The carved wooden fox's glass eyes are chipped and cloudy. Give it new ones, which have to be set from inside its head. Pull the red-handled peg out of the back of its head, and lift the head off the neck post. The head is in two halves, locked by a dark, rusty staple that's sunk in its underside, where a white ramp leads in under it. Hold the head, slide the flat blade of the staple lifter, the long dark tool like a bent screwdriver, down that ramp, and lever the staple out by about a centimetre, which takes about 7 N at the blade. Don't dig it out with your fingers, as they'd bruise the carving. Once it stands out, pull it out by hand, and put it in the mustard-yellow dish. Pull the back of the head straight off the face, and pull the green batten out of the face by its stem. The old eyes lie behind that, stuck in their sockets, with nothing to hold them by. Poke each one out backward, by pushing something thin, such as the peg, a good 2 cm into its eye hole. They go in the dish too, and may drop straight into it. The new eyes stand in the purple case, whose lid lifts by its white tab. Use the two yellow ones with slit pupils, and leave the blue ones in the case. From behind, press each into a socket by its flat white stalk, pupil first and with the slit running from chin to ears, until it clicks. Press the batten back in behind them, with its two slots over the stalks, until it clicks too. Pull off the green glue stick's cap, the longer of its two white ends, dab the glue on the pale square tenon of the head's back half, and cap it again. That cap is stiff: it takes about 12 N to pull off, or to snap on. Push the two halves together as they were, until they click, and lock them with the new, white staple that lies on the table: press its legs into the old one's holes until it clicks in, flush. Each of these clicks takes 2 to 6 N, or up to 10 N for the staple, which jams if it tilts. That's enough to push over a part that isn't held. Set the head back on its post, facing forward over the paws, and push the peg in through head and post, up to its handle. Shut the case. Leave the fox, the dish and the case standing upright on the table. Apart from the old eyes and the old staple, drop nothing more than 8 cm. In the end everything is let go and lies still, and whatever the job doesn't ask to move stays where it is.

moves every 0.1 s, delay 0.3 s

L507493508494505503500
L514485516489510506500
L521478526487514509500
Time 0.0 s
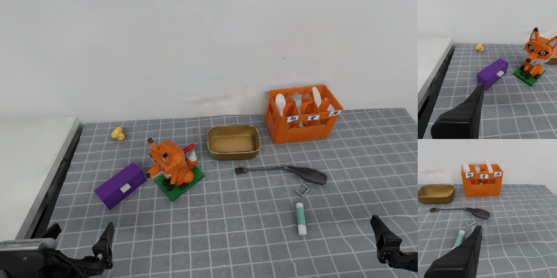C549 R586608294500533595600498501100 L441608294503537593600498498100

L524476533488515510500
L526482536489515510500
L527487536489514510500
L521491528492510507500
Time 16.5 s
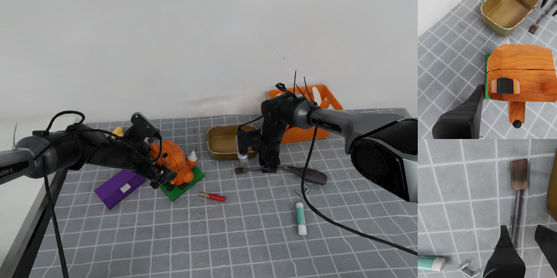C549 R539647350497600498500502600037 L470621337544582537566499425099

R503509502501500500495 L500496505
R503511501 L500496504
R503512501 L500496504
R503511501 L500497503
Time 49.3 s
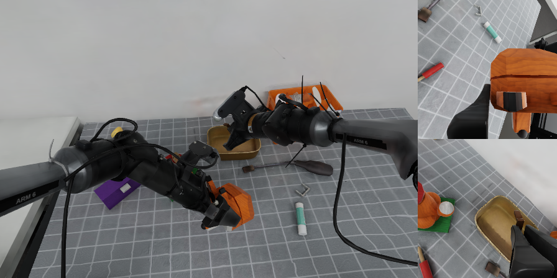C549 R512620363462570560568478570007 L508610300569572489540450423082

R500514513490505502494 L499513507520515505490
R500515512490505503494 L499513507520515506490
R499516511491504503494 L499514507519516506490
R499517510492503504494 L499514506519516506490
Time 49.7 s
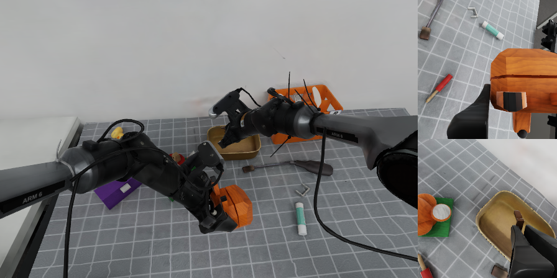C549 R511626367465578553572486568007 L507613301565576491527467409082

R499517509494502504494 L499513506518515506490
R499515508495501503494 L498512506517514505490
R499511507497501503494 L498511505513511504490
R500507505 L498511504511509504490
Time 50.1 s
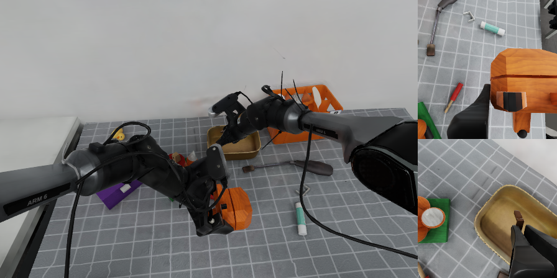C549 R510634369466583545575496566007 L507615301560580495511486402082

R500505505 L498511503509507504490
R500503505 L497511502507506504490
R500502506 L497510502506505504490
R500501507502501502494 L497510502506504504490
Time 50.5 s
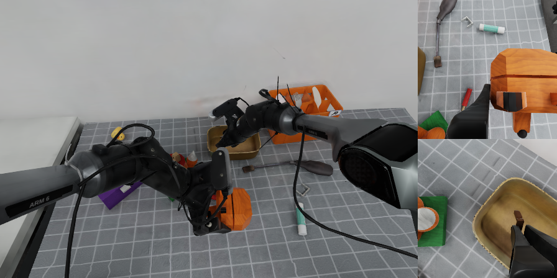C549 R510640370465585540575500566007 L507617303559581499498500400082

R500502507502501502494 L497510502506504503490
R501501507502501503494 L497510502506504503490
R501498507502501503494 L498508502505503503490
R500494507503501503494 L499507502503501502490
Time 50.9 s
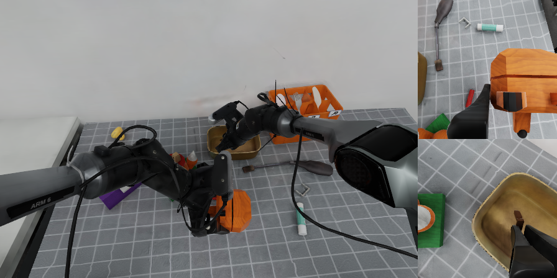C549 R510644369465585539575501566007 L507618302557582499492505400082

R500493507503501502494 L498507502502500502490
R500493506503501502494 L498507502
R500493506503501502494 L498507502
R500493506503501502494 L498505501
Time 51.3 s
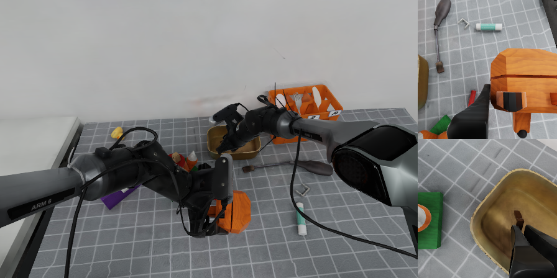C549 R510645369464585538575502566007 L507618302557582500489508401082

R501494505 L499504501
R501495503 L499502500
R501496502
R500497500
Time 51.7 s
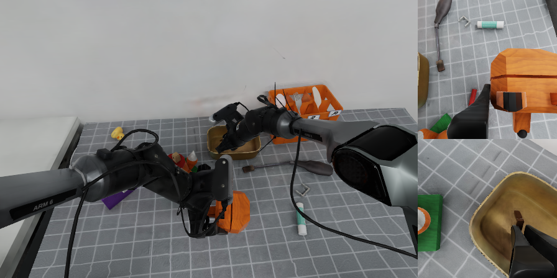C549 R510644370464584540575501566007 L506620303556583501490508401082

R500497500
R500498500
hold
hold
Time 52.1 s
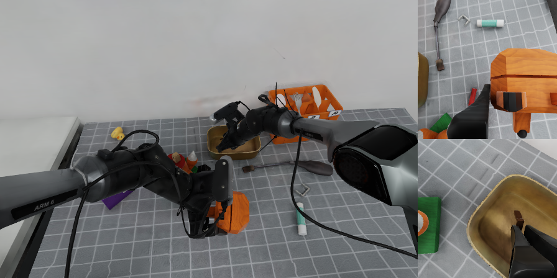C549 R510644371463584541576501565007 L506620303555583501490509401082

hold
R500500499500500500518
R500500499500500500518
R500500500500500500512
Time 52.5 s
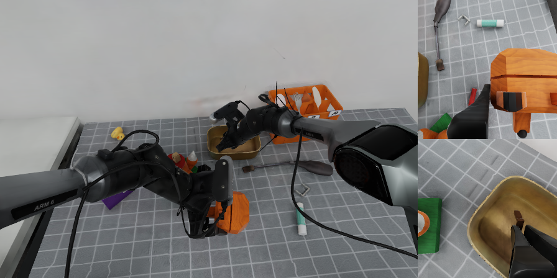C549 R510643371463583541576501565007 L506620303555583501490509401082

hold
hold
hold
hold
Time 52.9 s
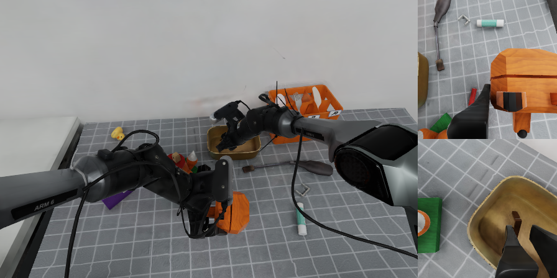C549 R510643371463583541576501565023 L506620303555583501490509401082

R500487499
R501475499
R504467489503498498500
R507464480508497496500
R512479469512495495516
R513495463515493495517
R508503473511494497508
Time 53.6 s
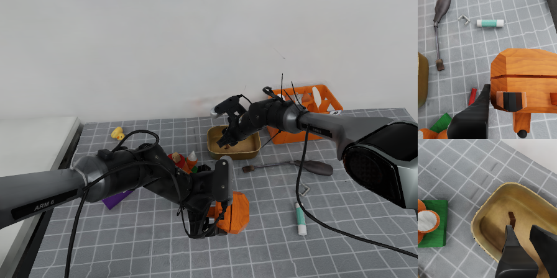C549 R511635370463583543575500566023 L506620303555583501490509401082

R508503473511491499516
R510499470512488501516
R507498477509491501508
R509497476507489502519
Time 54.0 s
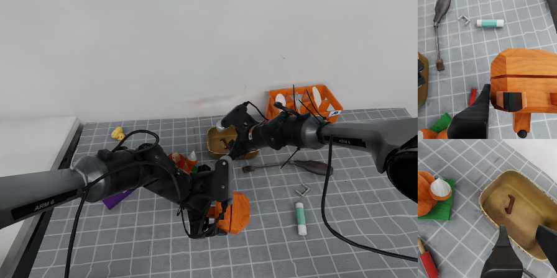C549 R516633358464578551570486570047 L506620303555583501490509401082

R513495472506486503518
R514496471505486504508
R517496468502486504519
R519495466502486503518
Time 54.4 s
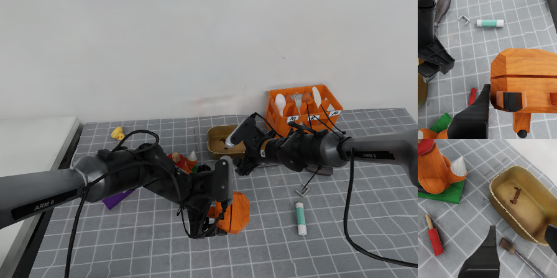C549 R520632350458573554563480575068 L506620303555583501490509401082

R522494464501487503509
R515497475501491501500
R512496473500491502510
R513495468500490502510
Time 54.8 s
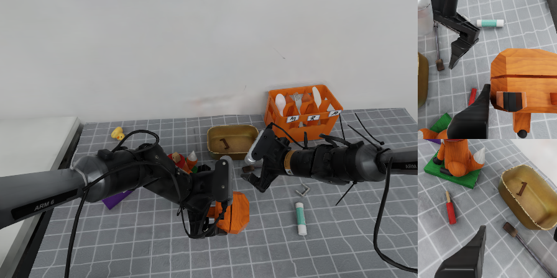C549 R526630340447568550551479583089 L506620303555583501490509401082

R515493461500487503505
R510496471499490502500
R503494470499490503500
R499490465498489505500
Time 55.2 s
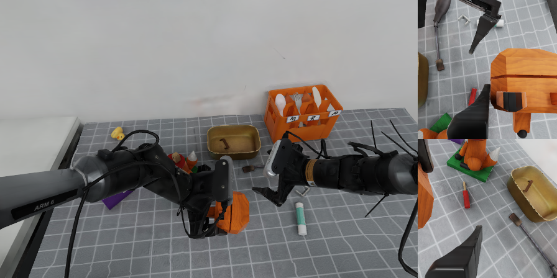C549 R532627331440566545542479588099 L506620303555583501490509401082

R497488460498487506500
R490487459496485507500
R485487462495485507500
R484487467494487507500
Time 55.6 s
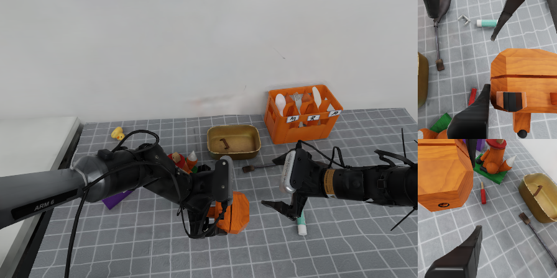C549 R533624320432563537532480592099 L506620303555583501490509401082

R489492477495492504500
R487497481496493503500
R485500484496494502500
R484500485496494502500
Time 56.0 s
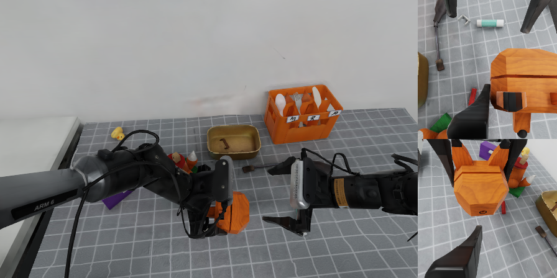C549 R529618310422558525519485597099 L506620303555583501490509401082

R486501488495495502500
R488501491496496502500
R490501493496497501500
R490502494497497501500
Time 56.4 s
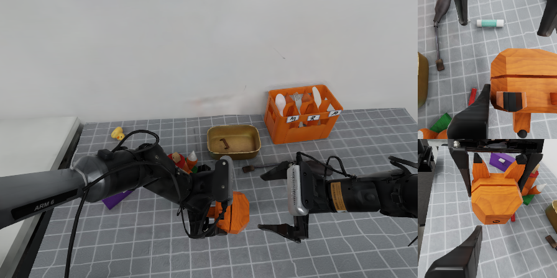C549 R525617305419556518514487598099 L506620303555583501490509401082

R490502495497497501500
R490502495497497501500
R492502496497498501500
R494502498497499501500
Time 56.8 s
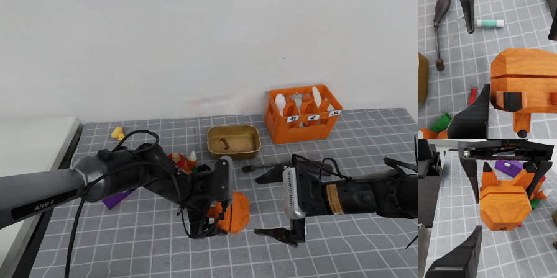C549 R522616303417555515510489599099 L506620303555583501490509401082

R496503499
R497503500
R497503501
R498503501
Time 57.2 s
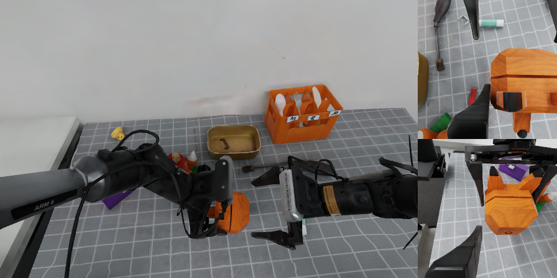C549 R520616302417554512508490599099 L506620303555583501490509401082

R498503500
R498502500
hold
hold
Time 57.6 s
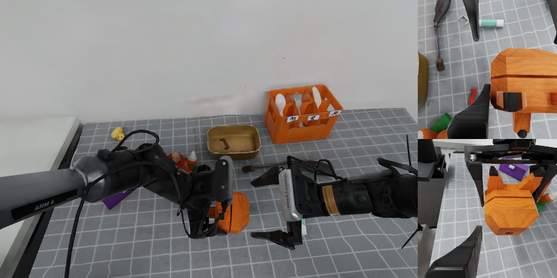C549 R520616302417554512508491599099 L506620303555583501490509401082

hold
hold
hold
R494502500
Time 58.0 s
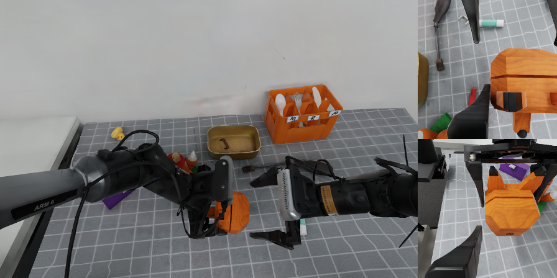C549 R520616302416554511508492599099 L506620303555583501490509401082

R489504499
R487506500
R489508503
R492508504
R493507504503501499500
R494507503
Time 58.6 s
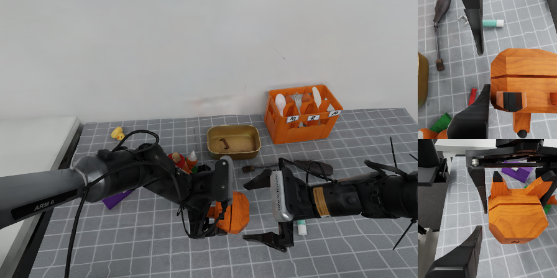C549 R516617301416553510508494600099 L506620303555583501490509401082

R494507503
R495507503
R496506503
R499504503
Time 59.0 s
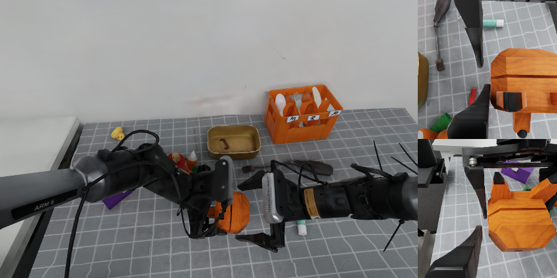C549 R513619301415552511509494599099 L506620303555583501490509401082

R501503502
R502502502
R502502502
R502502501501499498460
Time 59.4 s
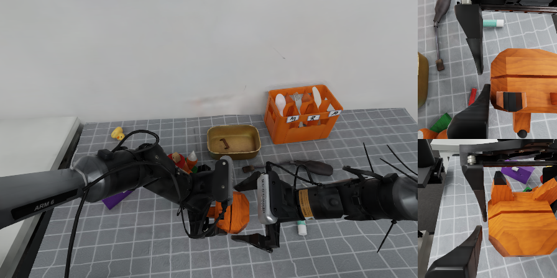C549 R511620302415552511509493599099 L506620303555583501490509401082

R501502501501499498460
R501502500501499499460
R501501500500500499460
R501502499500500499460
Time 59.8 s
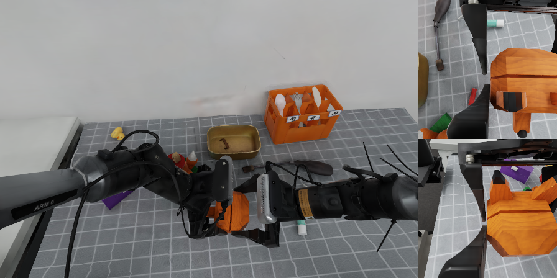C549 R511620302416553512509493599083 L506620303555583502490509401082

R501502499500500499460
R501502500
hold
hold
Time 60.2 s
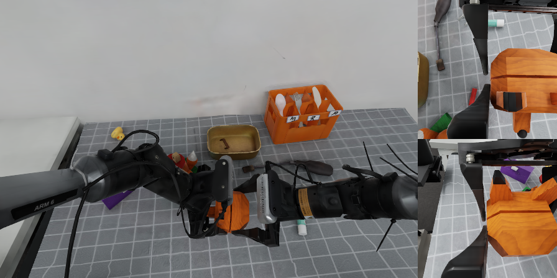C549 R511621302416553512509492599082 L506620303555583502490509401082

hold
R509501500
R516501499
R521501498
R525502498
R525501497
R525500497
R529504501499502501490
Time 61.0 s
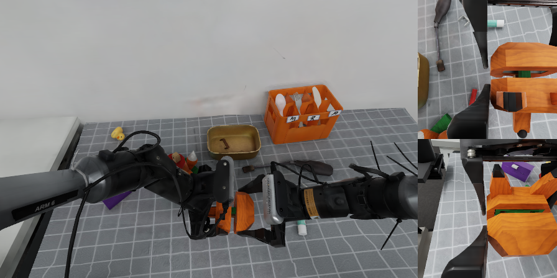C549 R515621302416553511508492599082 L506620303555583502489509401082

R531505506499503503490
R522502504499502504490
R515509510498503503490
R511516517496505503490
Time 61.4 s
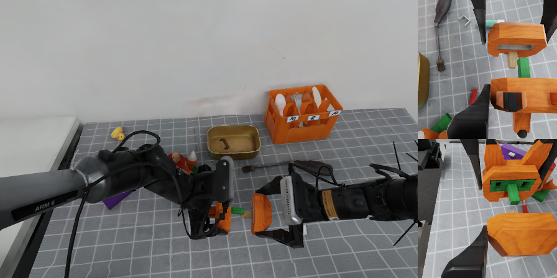C549 R525624303419557513511493599082 L506620303555583502490509401082

R509517519497506503490
R508517525498508504490
R507515527499508505490
R507514526499508505490
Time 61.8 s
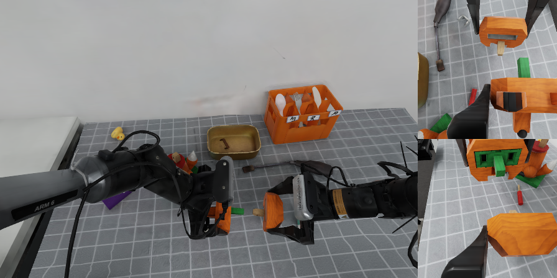C549 R532630306420558515515496599082 L506620303555583502489509401082

R503506519500506505490
R499505513501504505490
R497505509501502505490
R497506508501501505490
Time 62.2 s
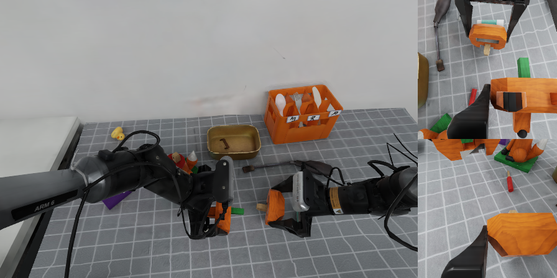C549 R536639314422559519524500597082 L506620303555583502489509401082

R497504508502501504490
R497502507502502504490
R497501507502502505490
R496500507502502505490
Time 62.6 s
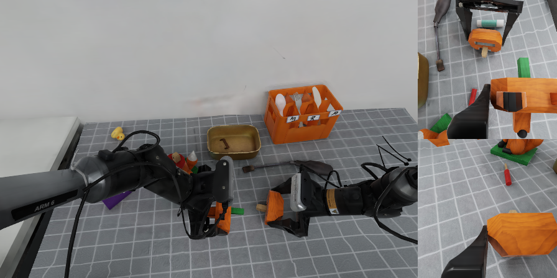C549 R536644314422559519525502597082 L506620303555583502489509401082

R497500507502501505490
R498503506501501503490
R499503506
R500503505
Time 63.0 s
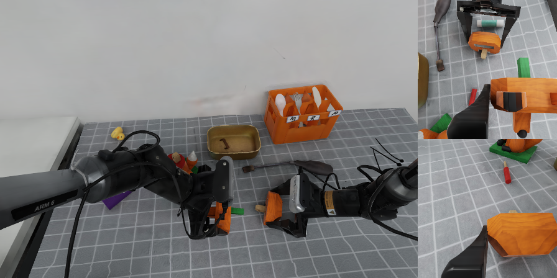C549 R536645315421558520525501597082 L506620303555583502489509401082

R501503504
R501503504
R501503504
R501503504
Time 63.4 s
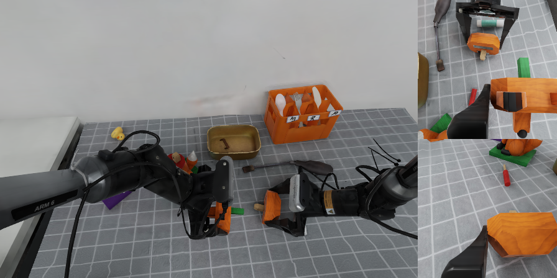C549 R535645316419556520525501597082 L506620303555583502489509401082

R501503503
R501503504
R501503504
R501503503
R502503503
R502503503
R502503503
R502503502
R502503503500502500519
R502503502500502500519
R502503502500502500515
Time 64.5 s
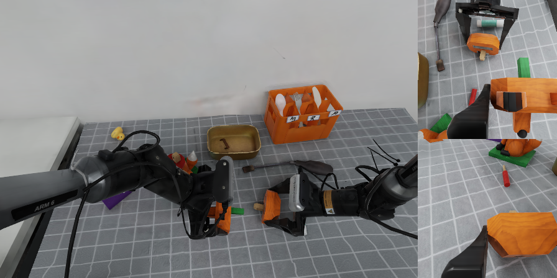C549 R535645316419555520525501597082 L506620303555583502489509401082

R500497503
R499495502
R498495501
R498496500
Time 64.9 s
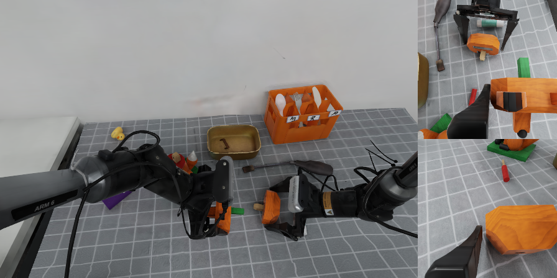C549 R536647316420557521526502596099 L506620303555583502489509401082

R510489496
R523482492
R524483490
R518472483500496501500
R513461478502495502500
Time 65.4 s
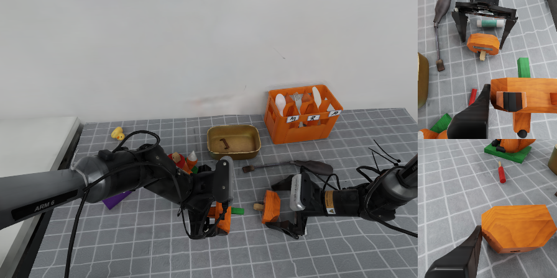C549 R538646318420556523528500596099 L506620303555583502489509401082

R494457473503492504473
R476459470503490506473
R461463469503488507460
R454465469503488508463
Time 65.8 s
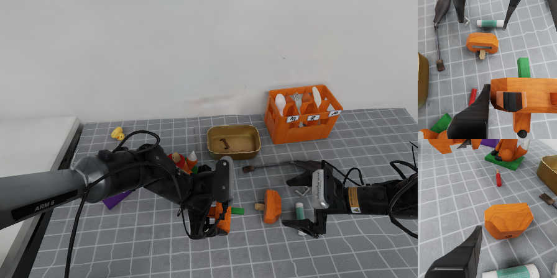C549 R544635314419554523526497597093 L506620303555583502489509401082

R460475476502491506471
R470483485500495504487
R479490491499498503500
R484493494499499502500
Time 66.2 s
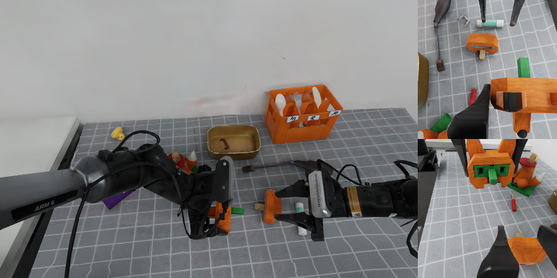C549 R533623306413547515513493599039 L506620303555583502489509401082

R488495496
R490495497500499500500
R491496498
R491496499
